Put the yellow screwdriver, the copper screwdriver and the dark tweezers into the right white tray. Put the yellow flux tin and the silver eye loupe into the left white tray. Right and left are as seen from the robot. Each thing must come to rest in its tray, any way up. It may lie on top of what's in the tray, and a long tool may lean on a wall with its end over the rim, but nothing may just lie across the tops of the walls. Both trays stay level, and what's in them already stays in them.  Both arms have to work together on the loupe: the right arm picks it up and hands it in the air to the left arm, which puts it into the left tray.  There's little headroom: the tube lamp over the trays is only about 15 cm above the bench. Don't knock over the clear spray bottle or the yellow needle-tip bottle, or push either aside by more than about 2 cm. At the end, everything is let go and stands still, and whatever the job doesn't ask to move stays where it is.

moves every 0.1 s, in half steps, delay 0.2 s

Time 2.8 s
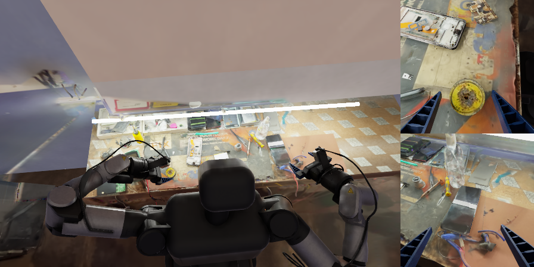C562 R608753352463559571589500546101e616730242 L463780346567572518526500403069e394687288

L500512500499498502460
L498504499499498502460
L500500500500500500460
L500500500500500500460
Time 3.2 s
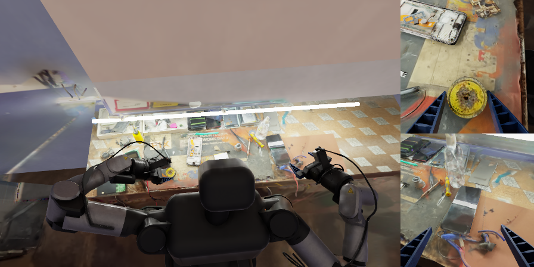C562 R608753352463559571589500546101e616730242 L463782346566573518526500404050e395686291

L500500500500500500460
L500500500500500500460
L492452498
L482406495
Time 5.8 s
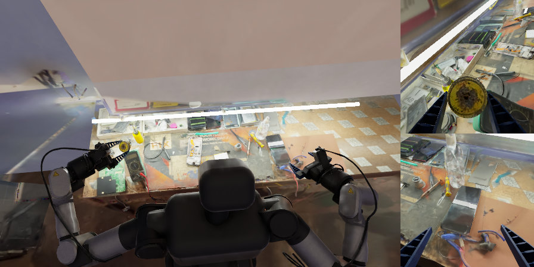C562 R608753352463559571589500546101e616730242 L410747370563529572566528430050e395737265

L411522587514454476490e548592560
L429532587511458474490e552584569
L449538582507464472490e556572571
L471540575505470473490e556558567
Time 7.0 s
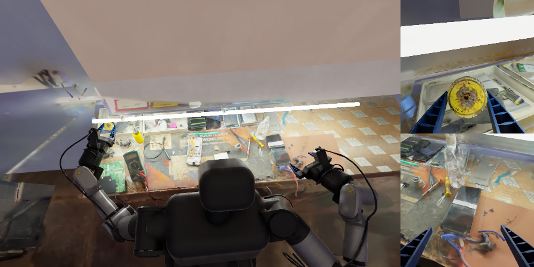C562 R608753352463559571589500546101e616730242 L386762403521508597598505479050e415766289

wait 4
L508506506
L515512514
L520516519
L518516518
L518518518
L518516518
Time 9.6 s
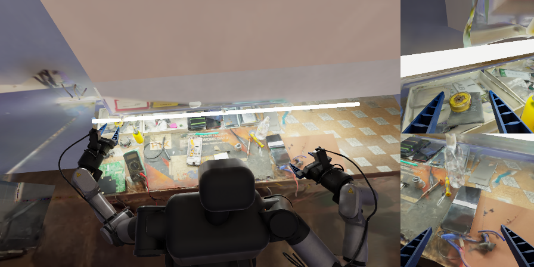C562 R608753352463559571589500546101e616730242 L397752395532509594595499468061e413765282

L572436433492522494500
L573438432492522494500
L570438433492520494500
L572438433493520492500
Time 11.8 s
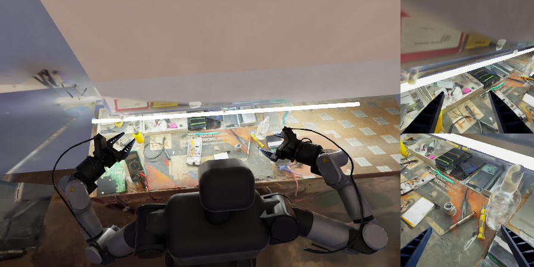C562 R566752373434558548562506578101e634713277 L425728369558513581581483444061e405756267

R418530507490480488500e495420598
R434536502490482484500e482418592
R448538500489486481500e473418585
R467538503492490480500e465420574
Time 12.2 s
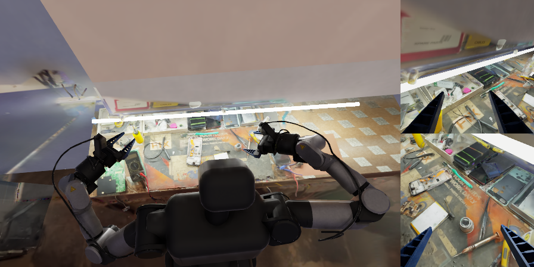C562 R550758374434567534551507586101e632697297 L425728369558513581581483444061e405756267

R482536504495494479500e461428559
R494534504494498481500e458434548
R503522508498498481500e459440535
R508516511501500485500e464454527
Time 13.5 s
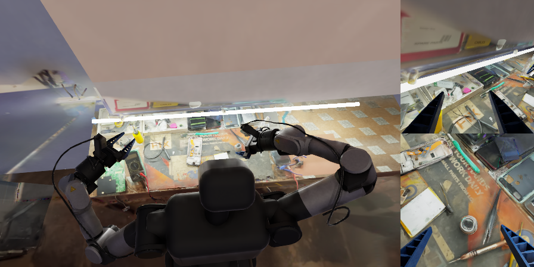C562 R548767376447580529548500588101e620676313 L425728369558513581581483444061e405756267

R492530503498500499468
R493530501498500499486
R492530503498500499495
R493530505
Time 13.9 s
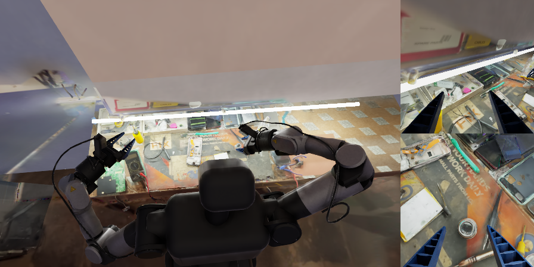C562 R546772378447580529548500588056e617676317 L425728369558513581581483444061e405756267

R495524502
R496520500
R495518502
R497512501500500500460
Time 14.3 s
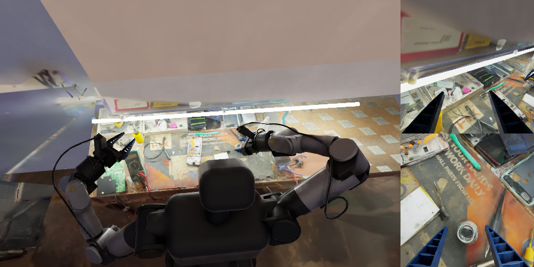C562 R544776378447580529548500588056e615676321 L425728369558513581581483444061e405756267

R500504500500500500460
R500502500500500500460
R501502498500500500462
R501502498500500500462
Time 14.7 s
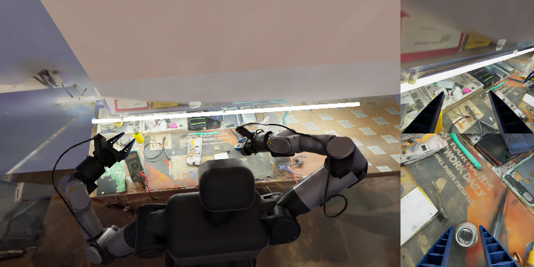C562 R544778379447580529548500588038e615676322 L425728369558513581581483444061e405756267

R501502498500500500462
R516456490
R532412481
R487402500504508502490
R437414517505516503490
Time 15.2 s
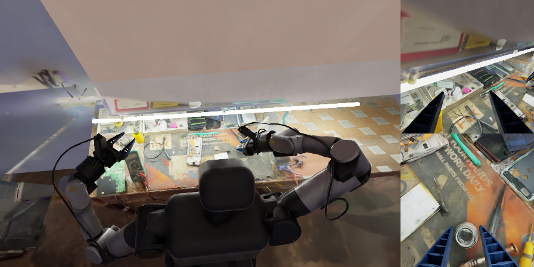C562 R549771376449581528549501587038e614673318 L425728369558513581581483444061e405756267

R424426517503516499490
R427432516501516498490
R426430518504514497490
R426428521504516497490
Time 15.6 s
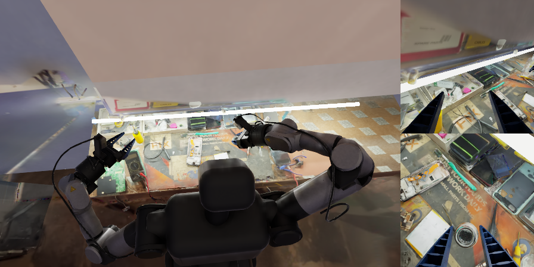C562 R534753380452580536562502578038e603660314 L425728369558513581581483444061e405756267

R427426524503518499490
R427428524503516499490
R426428523503516499490
R426426523503518499490
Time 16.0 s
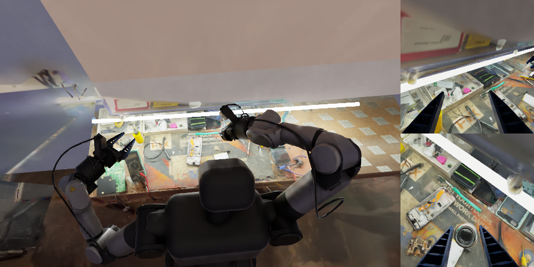C562 R521741384458581541571501570038e588651312 L425728369558513581581483444061e405756267

R454454515504510500490
R484482505
hold
hold
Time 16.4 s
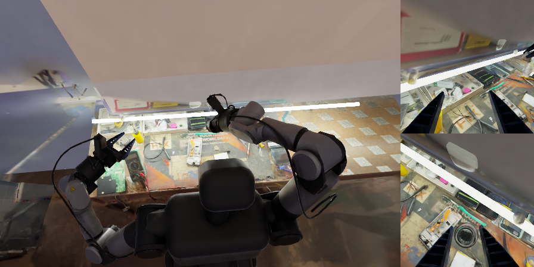C562 R512732387461580546577500564038e577647310 L425728369558513581581483444061e405756267

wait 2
L506502505e501502503
L525512517498504499500e503506513
L550524534498508499500e506514528
L576532545498510499500e513520540
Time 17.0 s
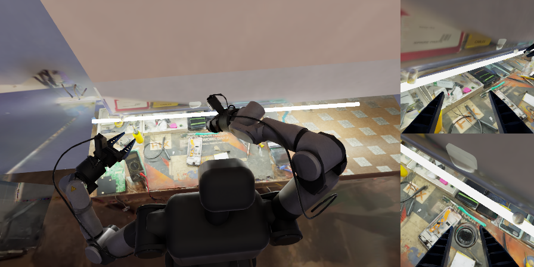C562 R512732387461580546577500564038e577647310 L426729370559514580581483444061e406757269

L602534552497514501500e517524551
L626532553501520503500e518522561
L646528548504522505500e523522565
L662524538506524505500e526520567
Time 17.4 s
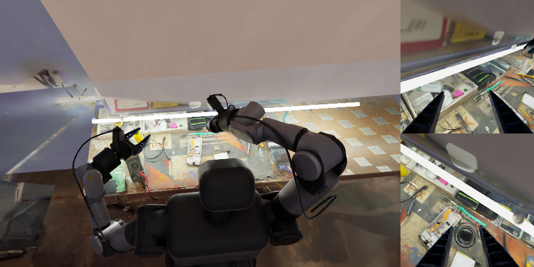C562 R512732387461580546577500564038e577647310 L449738382567516573574484435061e409761279

L672514525508528506500e530516569
L671504508510528507500e530512569
L663496493512526506500e532510561
L648494483515524505500e529506553
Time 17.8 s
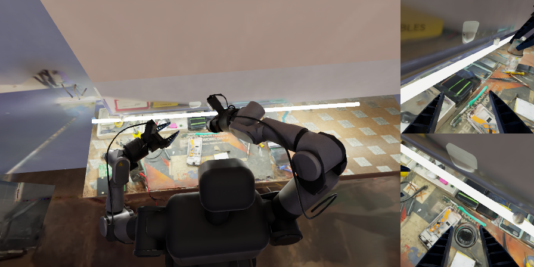C562 R512732387461580546577500564038e577647310 L479741387577516562564490424061e414764290

L624492478513522505500e525504544
L592492477510518503500e519502534
L556490483506510501500e511500522
L523494494e504500509
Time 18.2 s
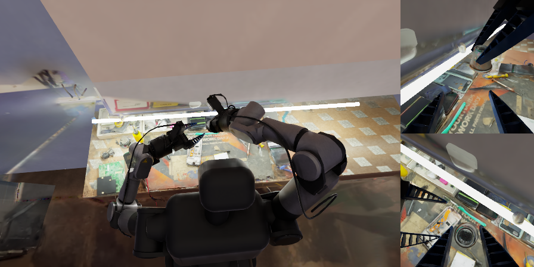C562 R512732387461580546577500564038e577647310 L504741383585515551552499415061e418765299

L507494499
L502494501
L502496501
L502496501
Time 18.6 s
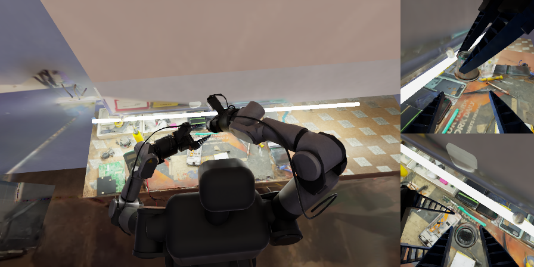C562 R512732387461580546577500564038e577647310 L506740382585514550551500414061e420765302

L502496501
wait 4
L516486508
L534474517
L537474516
L531478514
L521484511
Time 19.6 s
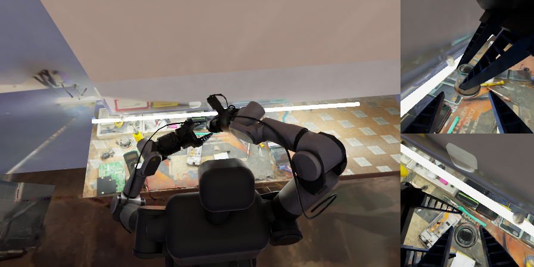C562 R512732387461580546577500564038e577647310 L512736385585514550551500414061e422764307

L516488508
L509498505500500500460
L504502502500500500460
L500502500500500500460
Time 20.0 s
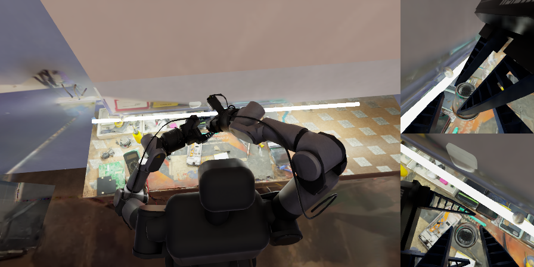C562 R512732387461580546577500564038e577647310 L515733387585514550551500414043e424763311

L501500498500500500463
L501502498500500500463
L501502498500500500463
hold
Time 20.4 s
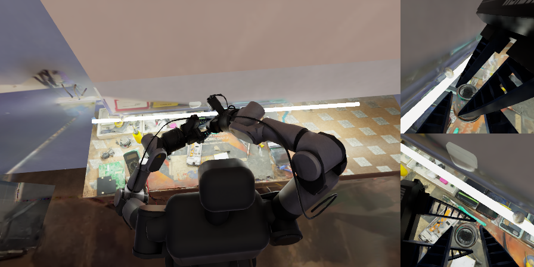C562 R512732387461580546577500564038e577647310 L515734387585514551551501414038e424763311

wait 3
R499500502500500500518
R499500502500500500518
R499498502500500500515
hold
hold
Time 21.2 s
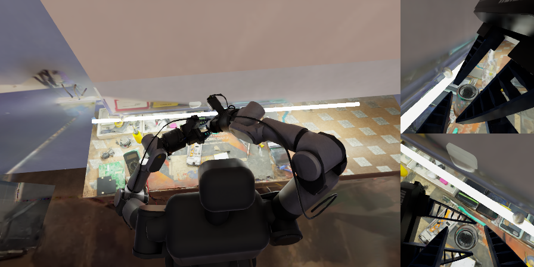C562 R512732387461580546577500564054e578647309 L515734386585513550551501414038e424763311

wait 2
R518466478
R535430457
R533424458502500501479
R524440467502498501479
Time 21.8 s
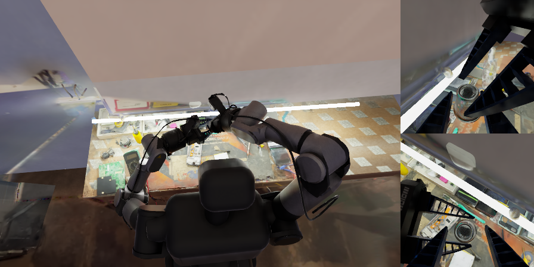C562 R515725383462580546577500564054e581647306 L515734386585513550551501414038e424763311

R512470481500498500488
R503490495
hold
hold
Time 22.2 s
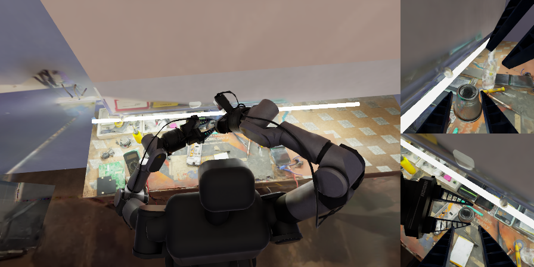C562 R518718379461580545576500564035e588647300 L515734386585513550551501414038e424763310

L487500503498498499490e495498497
L457506510495492497490e483502480
L415514517489482495490e471506456
L376522518484472492490e460506433
L345528513482466491490e451502412
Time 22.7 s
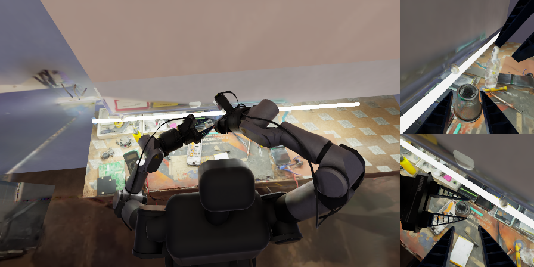C562 R518718379461580545576500565035e588647300 L506735388582514555556496417038e420763305

L325532500483462494490e447494397
L313530483483460498490e446484385
L315524466482460500490e449470380
L325518451484462505490e455456381
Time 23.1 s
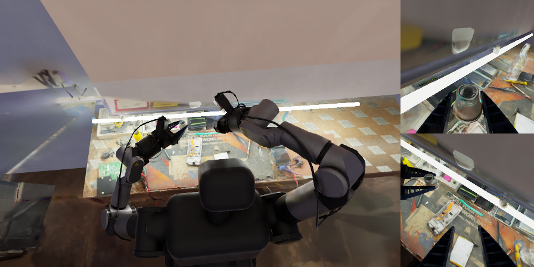C562 R518718379461580545576500564035e588647300 L472741389566518573575483436038e411761286

L346510442484466510490e462444386
L372502439485472512490e470436397
L399496439486478513490e477432409
L425492444489482512490e484434425
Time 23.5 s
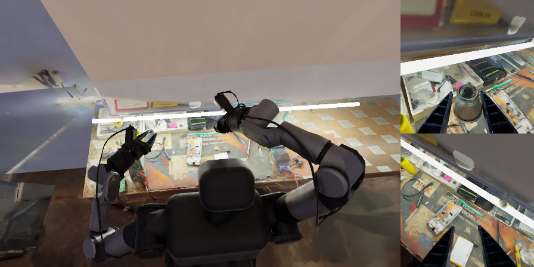C562 R518718379461580546576500564035e588647300 L437743376544532584590481460038e403750262

L448490456491486513490e489440443
L467492468493492510490e492452462
L485494481495496506490e495472479
L495496493e497488492
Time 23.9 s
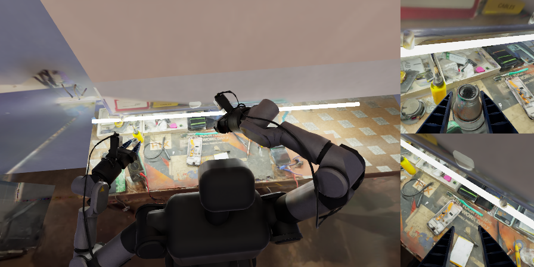C562 R518718379461580546576500564035e588647300 L427741368534539585594486469038e400741252

hold
hold
hold
hold
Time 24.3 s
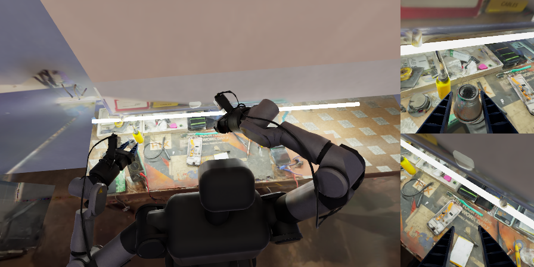C562 R518718379461580546576500564035e588647300 L426741368533541585594487470038e400740251

L486500511504498500490e503508504
L440500539513486502490e505528516
L382506572521472502490e511550535
L351526590524466506490e516564553
L346556595518464509490e520568566
L370580593512466511490e523564574
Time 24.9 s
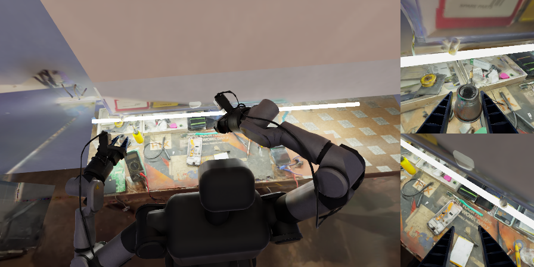C562 R518718379461580545576500564035e588647300 L400745382512529595599495489038e403748258

L405588584504474513490e525556574
L443584568498484513490e522542563
L475550545501492507490e515524541
L494520520e507510517
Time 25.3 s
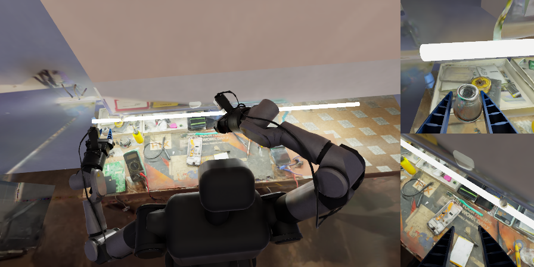C562 R518718379461580545576500564035e588647300 L382761396494527596600504505038e406757268

L501502507
hold
hold
hold
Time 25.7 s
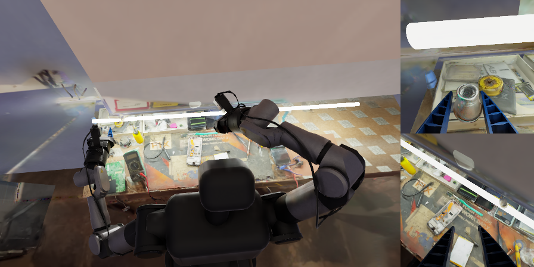C562 R518718379461580545576500564035e588647300 L382763399493527596600505506038e407759272

hold
L495508506
L487518512
L486522513
L486520513
L486518515
L486518515
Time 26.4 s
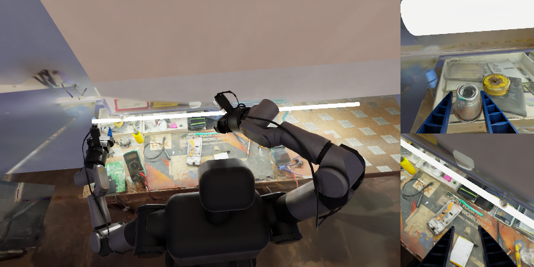C562 R518718379461580545576500564035e588647300 L379768402493527596600505506038e407760274

L489514512
L491510509
L491508509
L495504506500500500515
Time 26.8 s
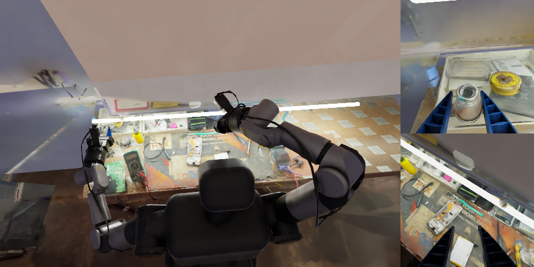C562 R518718379461580545576500564035e588647300 L376771404493527596600505506038e407760277

L499500502500500500515
L500498500499500502513
hold
hold
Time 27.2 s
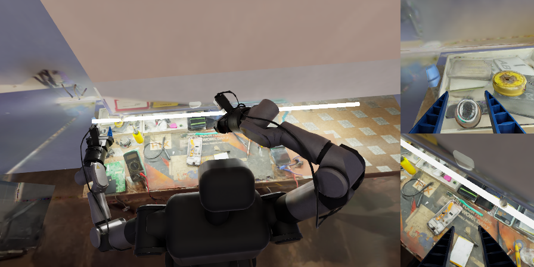C562 R518718379461580545576500564035e588647300 L376772404492527596600505506051e407759278

hold
hold
L524466479
L547434457
L533428436
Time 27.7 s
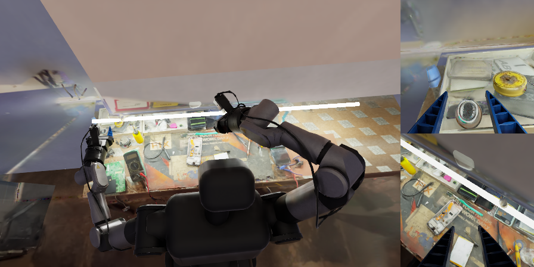C562 R518718379461580545576500564035e588647300 L378769403493528596600504506052e407759275

L514442424
L504448417
L506446418
L500470451
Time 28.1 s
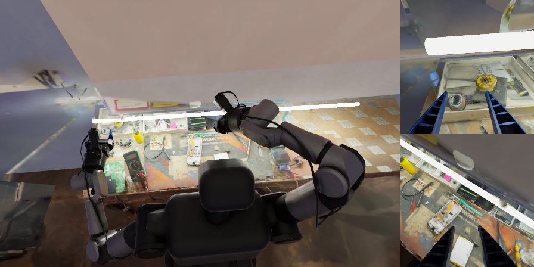C562 R518718379461580545576500565035e588647300 L384756389493527596600505506052e407757264

L497494485
hold
hold
hold
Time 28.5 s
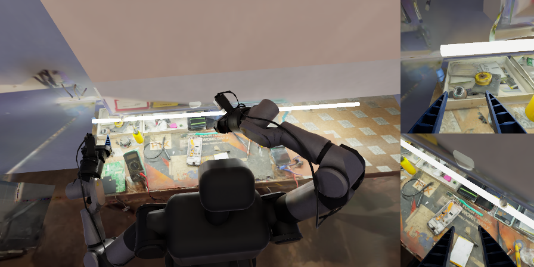C562 R518718379461580545576500565035e589647300 L384752383493527596600506506052e407755258

R501504503e504502502
R502518510500496504500e511506514
R502538519500490509500e522516531
R509560527499488511500e533526546
R513576531500488513500e541536557
R519588530503488517500e551548559
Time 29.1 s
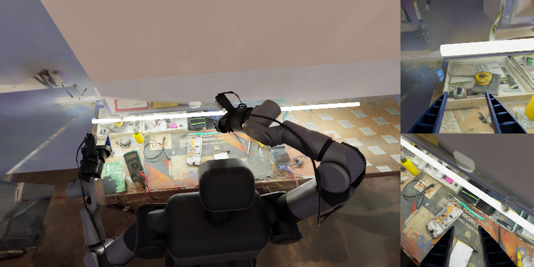C562 R518723383454577544572503570035e593650305 L384752383493527596600506506052e407755257

R525596526503490520500e559560557
R534602522505494521500e563570552
R544604516508498520500e564576542
R553602507511504519500e565580526
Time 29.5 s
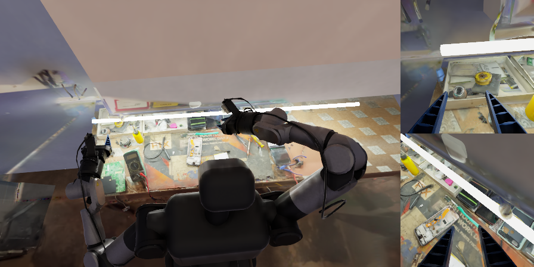C562 R523743390439565545564507577035e605663316 L384752382493527596600506506052e407755257

R560596501512510515500e561578513
R569590492512514511500e561578500
R575580489512518508500e556572488
R575570484512520504500e547560479
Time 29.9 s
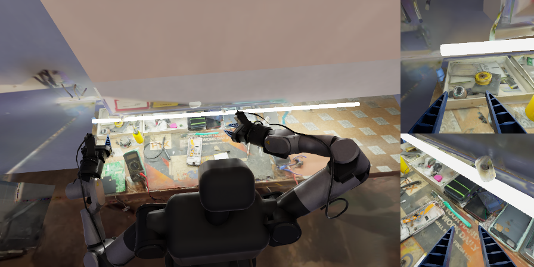C562 R536759391436552557568503573035e617678318 L384752382493527596600506506052e407755257

R573558481511520501500e538550474
R565546479508518497500e532538473
R549534482506514496500e523528478
R529522488503510499500e511516488
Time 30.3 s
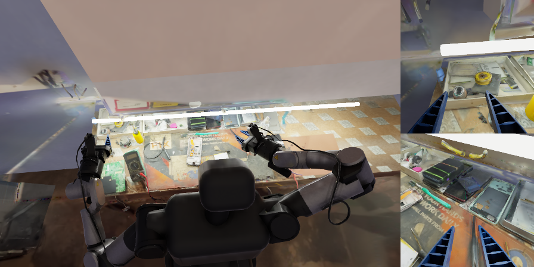C562 R548768389444547568576497565035e624686315 L384752382493527596600506506052e407755257

R513510493e505506496
R502504496
hold
hold
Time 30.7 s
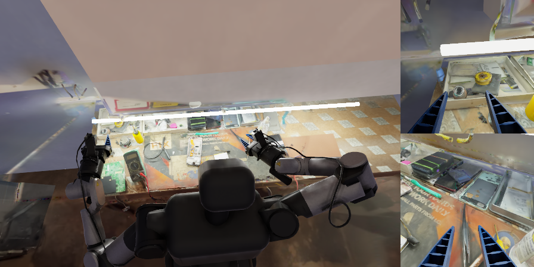C562 R552771388447546571579495561035e626689313 L384752382493527596600506506052e407755257

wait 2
R496512503498500499492
R493522505498500499492
R494528508499500497495
R497532510
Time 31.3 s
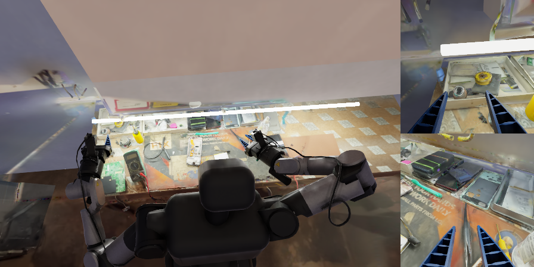C562 R551773388447546571579496562028e624689316 L384752382493527596600506506052e407755257

R496530512
R496530512499500497500
R495530511497500496500
R498520508
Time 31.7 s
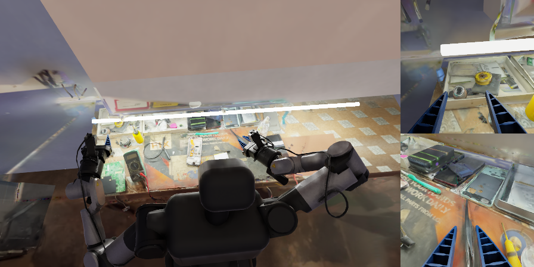C562 R549778389447547570579496562027e620690324 L384752382493527596600506506052e407755257

R501514507
R502514510
R501510507500502500472
R503504504500502500472
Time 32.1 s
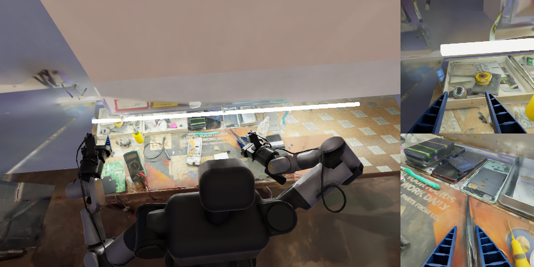C562 R548782390447549570578496562027e618691328 L384752382493527596600506506052e407755257

R505502503500500500486
R505502503501500498491
R506502505501502498491
R504502505500502500491
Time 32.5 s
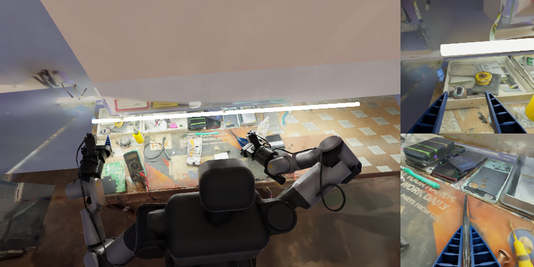C562 R548782390447548570579496562009e617691329 L384752382493527596600506506052e407755257

hold
R504502502
R513458488
R523414476500498500491
